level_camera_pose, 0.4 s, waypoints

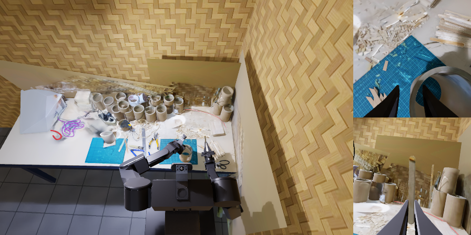R 206 1261 625, -15 -42 89, 98 -17 9, 8. L 37 1309 625, 45 76 46, 71 0 -70, 33. Camera 1435, -1 83 56, 100 1 0
R552815406485458589598483509008 L509827406545576546571500430033

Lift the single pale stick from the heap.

R552814408484450585598482508006 L509827407545577546572500430034
